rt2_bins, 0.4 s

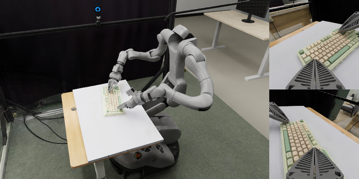R 507 -165 79, 56 56 -62, 78 -60 17, 0. L 489 58 69, 60 -52 -61, -71 -70 -11, 0. Camera 790 1256 1074, -28 -78 -56, -94 34 0

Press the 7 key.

0 128 128 128 128 128 128 255 128 128 128 128 128 128 255
